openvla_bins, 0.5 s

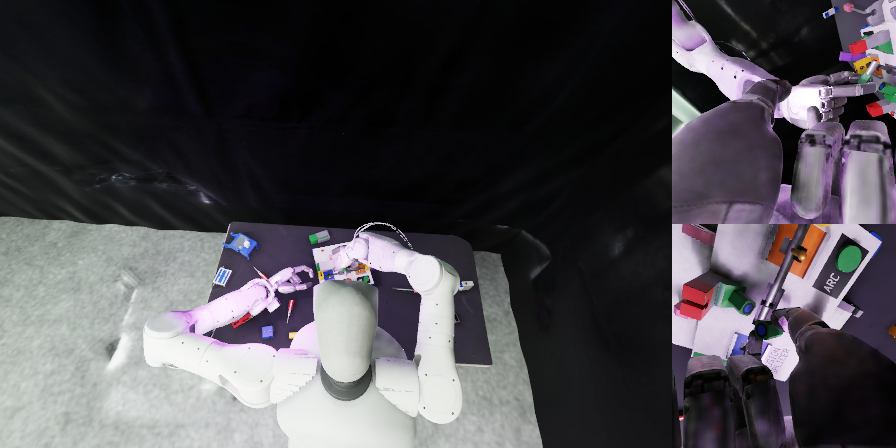R 38 185 1331, 14 36 92, 99 2 -16, 18, tips -37 -82 197, -34 -106 195, -18 -75 99, 1 -78 91, 19 -87 80. L -97 214 1197, 97 21 9, 7 -63 77, 29, tips -44 77 197, -42 113 197, -17 75 101, 3 76 93, 21 82 84. Camera 1324, 2 -53 -85

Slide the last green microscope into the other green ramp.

129 133 131 128 128 128 25 128 128 128 128 128 128 128 128 128 128 128 128 128 128 128 128 128 128 128 128 128 83 128 128 128 128 128 128 128 128 128 128 128 128 128 128 128
